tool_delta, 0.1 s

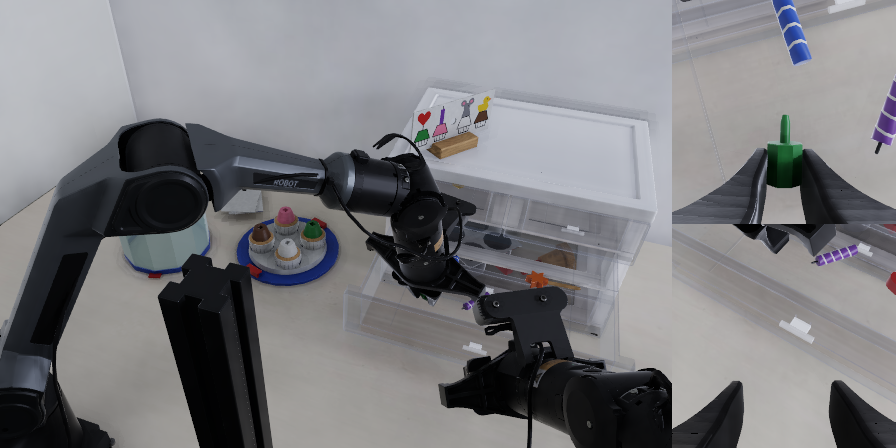R 172 509 381, -13 71 69, 98 1 18, 46. L 125 554 548, 20 94 27, 79 1 -61, 17. Camera 657, 0 62 78, 100 0 0

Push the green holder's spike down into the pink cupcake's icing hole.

R500500500500500500501 L516472451498501504495
